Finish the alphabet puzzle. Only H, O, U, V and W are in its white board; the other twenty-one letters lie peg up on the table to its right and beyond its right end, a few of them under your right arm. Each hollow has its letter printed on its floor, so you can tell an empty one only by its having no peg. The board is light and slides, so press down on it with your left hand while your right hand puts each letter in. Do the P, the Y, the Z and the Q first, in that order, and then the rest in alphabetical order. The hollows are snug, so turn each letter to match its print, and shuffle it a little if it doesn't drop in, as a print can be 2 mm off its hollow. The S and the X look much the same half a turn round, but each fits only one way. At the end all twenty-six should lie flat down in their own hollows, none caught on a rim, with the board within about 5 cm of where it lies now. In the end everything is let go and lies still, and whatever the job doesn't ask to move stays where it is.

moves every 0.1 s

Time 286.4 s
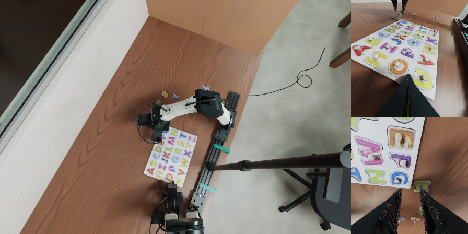C574 R482769317497600502402496518037 L501775241500547588599487507000

R472500522498517505500 L503519489486501498500
R478503519498517504500 L503519489486501498500
R484503513498516503500 L503519488486501498500
R488503509498515503500 L503519488486501498500
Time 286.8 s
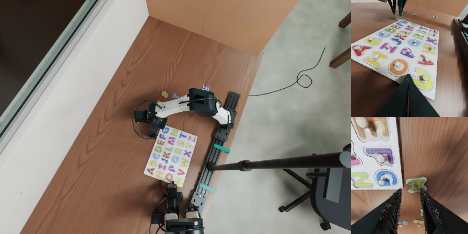C574 R479774322499600502405498532037 L501775241500547588599487507000

R487501508498514503500 L503519488486501498500
R487496507498510504500 L503519489486501498500
R487496506498507504500 L503519489486501498500
R489496505498504504500 L503519489486501498500
